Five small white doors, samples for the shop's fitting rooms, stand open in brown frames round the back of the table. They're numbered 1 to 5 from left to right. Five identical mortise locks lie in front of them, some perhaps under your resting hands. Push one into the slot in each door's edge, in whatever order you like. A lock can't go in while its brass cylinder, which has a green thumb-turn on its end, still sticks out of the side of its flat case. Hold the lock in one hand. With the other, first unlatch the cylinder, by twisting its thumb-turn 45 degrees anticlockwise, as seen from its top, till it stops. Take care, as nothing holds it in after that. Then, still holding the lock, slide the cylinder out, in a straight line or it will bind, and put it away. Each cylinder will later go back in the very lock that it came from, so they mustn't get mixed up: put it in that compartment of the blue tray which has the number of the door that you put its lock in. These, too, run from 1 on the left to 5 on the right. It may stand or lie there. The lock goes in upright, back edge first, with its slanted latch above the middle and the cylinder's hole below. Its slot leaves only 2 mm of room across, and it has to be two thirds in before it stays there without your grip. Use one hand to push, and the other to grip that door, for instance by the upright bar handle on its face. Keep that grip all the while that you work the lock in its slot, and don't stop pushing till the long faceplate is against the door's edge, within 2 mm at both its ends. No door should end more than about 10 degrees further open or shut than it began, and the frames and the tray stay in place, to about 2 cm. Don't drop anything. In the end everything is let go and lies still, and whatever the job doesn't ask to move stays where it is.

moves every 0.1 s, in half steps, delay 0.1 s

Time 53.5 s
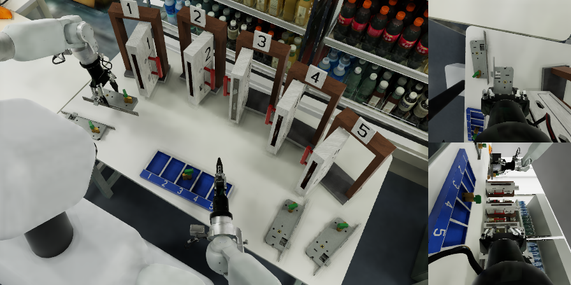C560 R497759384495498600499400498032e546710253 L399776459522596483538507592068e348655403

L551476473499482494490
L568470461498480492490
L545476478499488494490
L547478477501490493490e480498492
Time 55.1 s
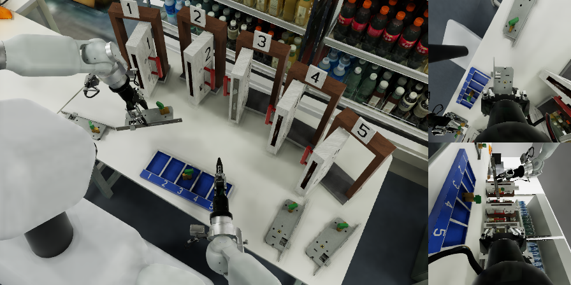C560 R497759384495498600499400498032e546710253 L435769431535593492496510599068e343651400

L550484476502486499490
L568480461502486499490
L549484472501492497490e534472501
L549486472502494499490e545464501
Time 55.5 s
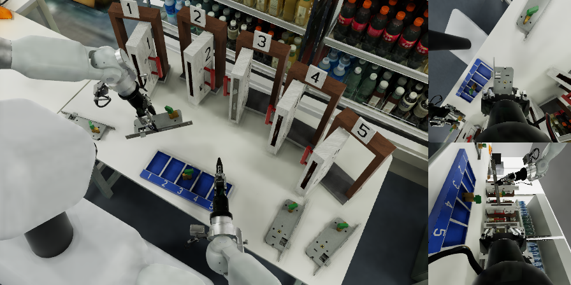C560 R497759384495498600499400498032e546710253 L444768424535593494486511598068e348648401

L549484477504486503490
L568480461503486501490
L550482474501494497490e547466497
L547486473500494500490e561456493
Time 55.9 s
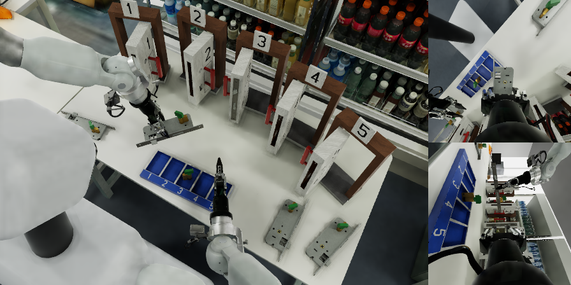C560 R497759384495498600499400498032e546710253 L453767418534594498477511597068e358643402

L550486476504486505490
L569482464504486505490
L550482474502494499490
L550484478504494500490e562466486
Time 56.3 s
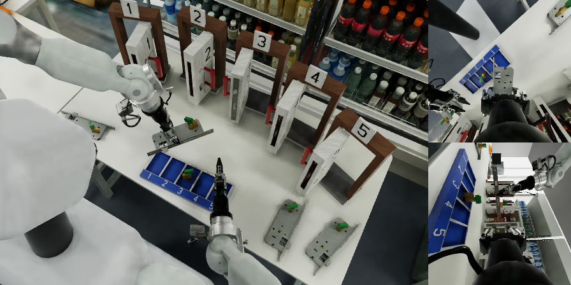C560 R497759384495498600499400498032e546710253 L462766411530595501468509594068e371637401

L556488473504486505490e587460478
L567482468505488506490
L548482484505492502490
L545482492505496502490
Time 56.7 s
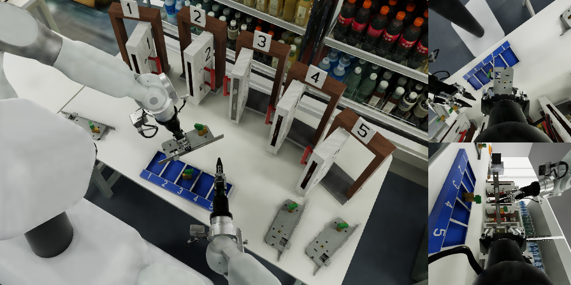C560 R497759384495498600499400498032e546710253 L470766404526597504459507591068e385632398

L542484491504494505490
L548484488504496503490
L539486494504496500490
L532488498504496500490
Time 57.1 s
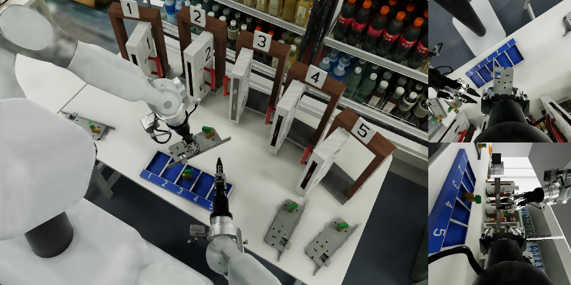C560 R497759384495498600499400498032e546710253 L476765400521597507455503589068e394630396

L527488496
L526488499502498499490e507512505
L524490499e504516509
L527490496502496499490
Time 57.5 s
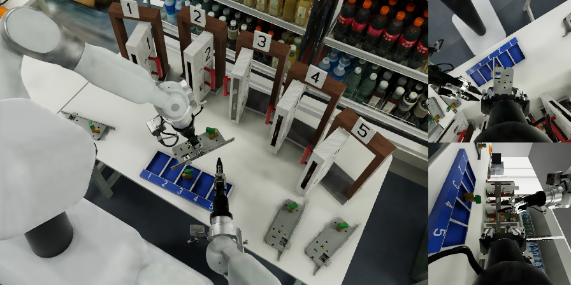C560 R497759384495498600499400498032e546710253 L479765399519598509454501589068e398631395

L525488497
L521488499e504510505
L515488504e495510507
L513490505
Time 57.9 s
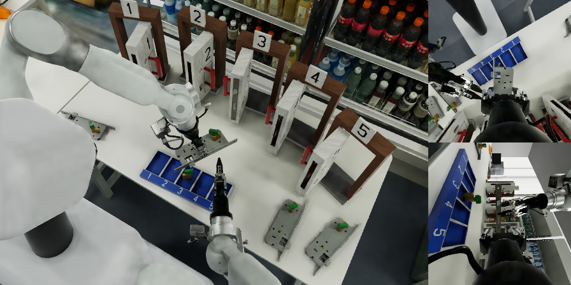C560 R497759384495498600499400498032e546710253 L481765398518598510452500588068e400632395

L512490506
L512490506
L508492503
L506494504
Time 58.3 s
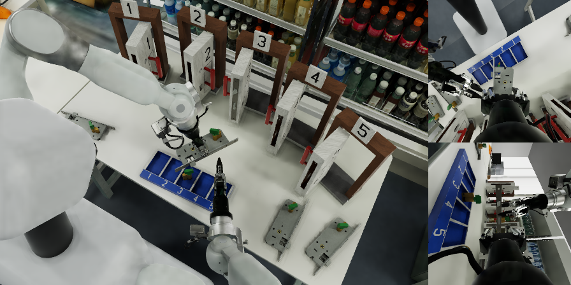C560 R497759384495498600499400498032e546710253 L482764398518598510452500588068e399633396

L504496505
L504496503
hold
hold
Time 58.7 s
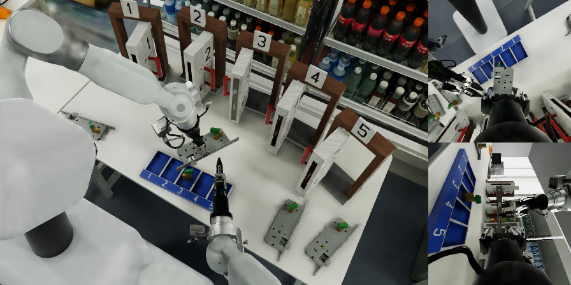C560 R497759384495498600499400498032e546710253 L483764398519598510452501588068e399633396

hold
R496502520
R491504537
R493500532
R498500528504500498500
R499502529
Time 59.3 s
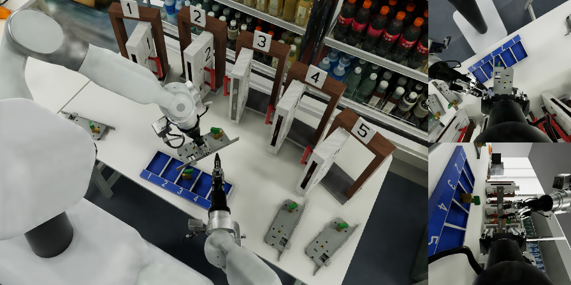C560 R495759389494498600499400498032e546713257 L483764398519598510452500588068e399633396

R499500529e491522509
R502498523e492518502
R502502517
R499500516
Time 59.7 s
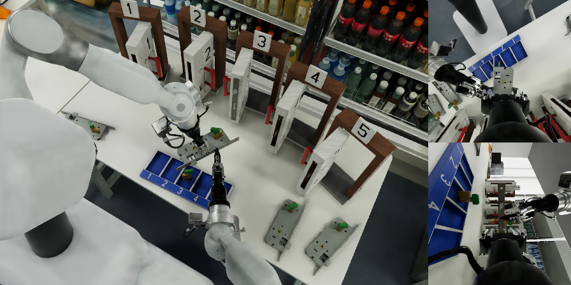C560 R495760394495497600499400497032e545716259 L483763398519598510452500588068e399633396

R498500514
R500498518
R500498518
R501498515e493514499
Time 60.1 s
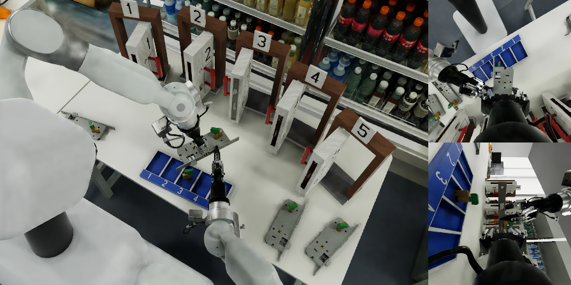C560 R495760397494497600499400497032e544717260 L483763398519598510452501588068e399633396

R500498509500500500468e493512495
R500502504500500500468
R499502503500500500479
R498504501498500501481
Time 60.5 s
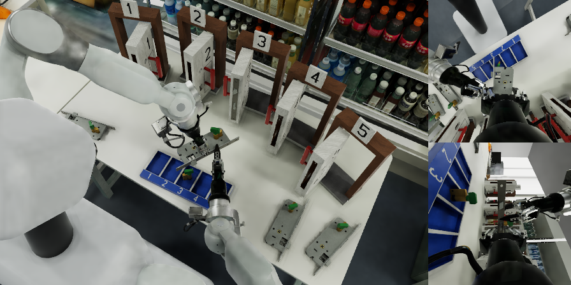C560 R495759398494497600498400497020e543719260 L483763398519598510452500588068e399633396

R498504501498500501481
R498504501500500500481
hold
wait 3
L501500497498500501517
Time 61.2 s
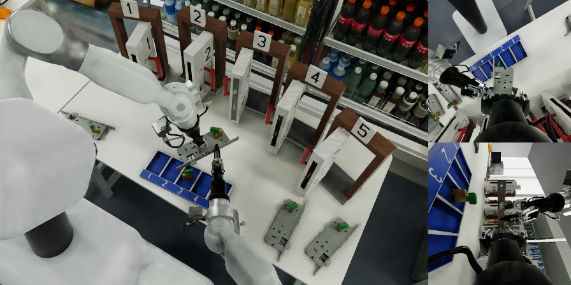C560 R495759399494497600499400497020e543719260 L482764399519598510452500588068e399633396

L501500497500500500517
L501502497500500500515
R499478503 L491510500499500503505
R500476504 L489510501
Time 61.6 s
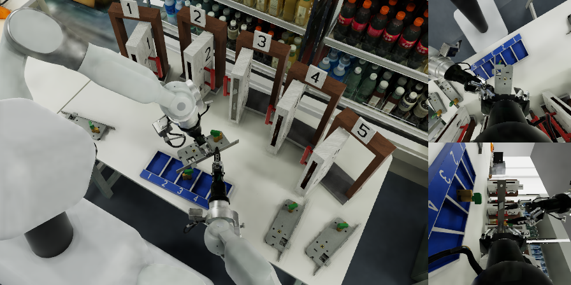C560 R495762398495499600499400499020e543719260 L484762398520597510452501588083e399632396

R500482504 L494506501
R502490504 L496504500
R500496500 L498502501
hold
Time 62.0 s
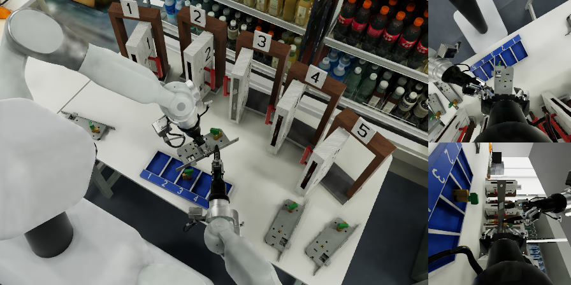C560 R495760398494497600499400497020e543719260 L483763398519598509452501588083e399632396

L492464497
L486428494
L496424500501514493500
L503446501498528487500e435498513
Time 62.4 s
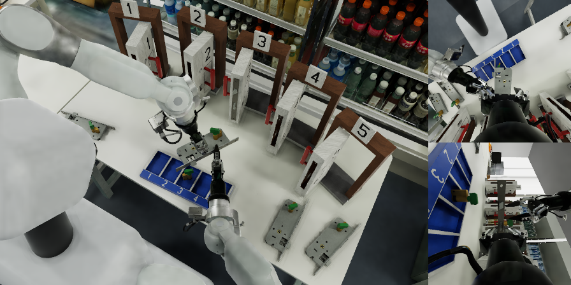C560 R495760398494497600498400497020e543719260 L481756398519598509454501589083e394629395

L502466504496532487500e436514520
L507470505495532485500
L509476509495532485460
L511478514495532485460e466508508
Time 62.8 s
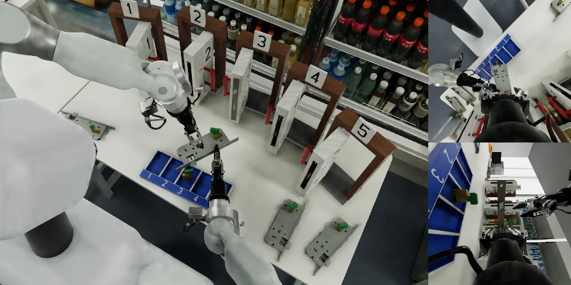C560 R495760398494497600498400497020e543719260 L481749400530595501477506597078e383630398

L515480517497530484463e478498500
L514480529501530484482
L516484528502530481493
L518490524501530479500e495498498
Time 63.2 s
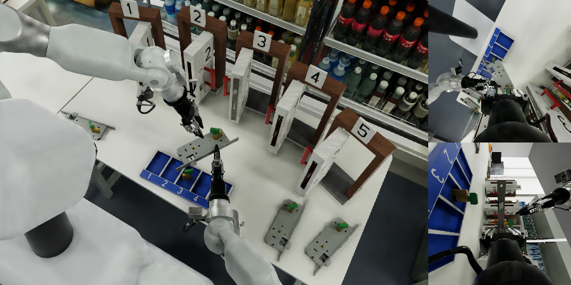C560 R495760398494497600498400497020e543719260 L484745403540591492502508600038e377632399

L519494522500530482500e507494497
L516498532506530484500
L525510524503518488500
L521522512499508494500
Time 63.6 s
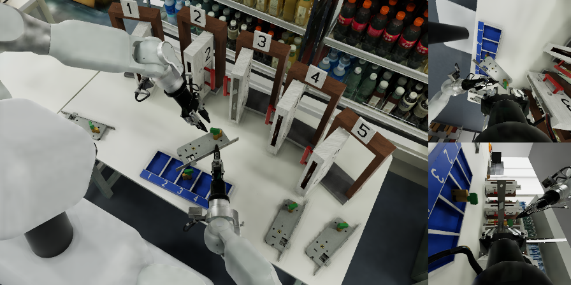C560 R495760398494497600498400497020e543719260 L489745408549586484524505597037e377634400

L520522504500506496500
L517516503
L513514500
L513512498
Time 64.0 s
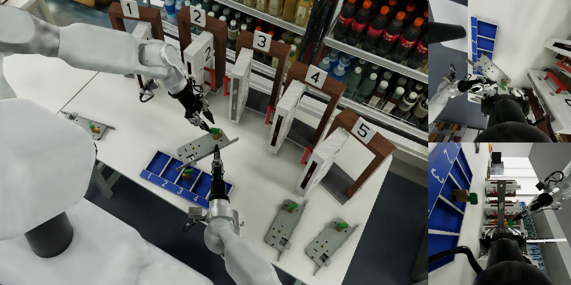C560 R495760398494497600498400497020e543719260 L492749409550585482528504596037e380638402

L512510497
L512510497
L512510497
L510508497
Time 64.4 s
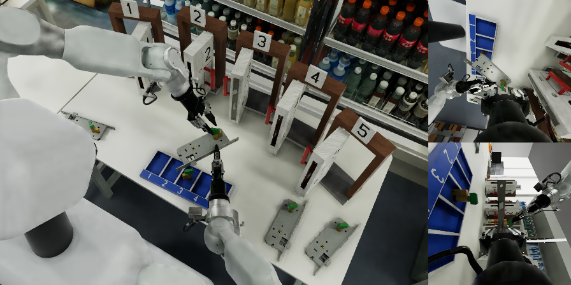C560 R495760398494497600498400497020e543719260 L494752409550585482528504596037e382639402

L507502497499502498487
L505498497499502498487
L504498498500500500491
hold
